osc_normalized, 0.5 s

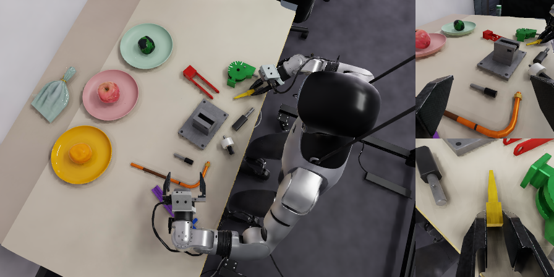R 199 -186 16, 60 59 -54, 70 -72 0, 16. L 272 189 121, 40 -90 -20, -92 -40 -1, 82. Camera 153 304 972, 12 -27 -96, -91 -40 0

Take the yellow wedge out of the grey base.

[0.000, 0.000, -0.052, 0.002, -0.006, 0.001, 1.00, 0.000, 0.000, 0.000, 0.000, 0.000, 0.000, -1.00]
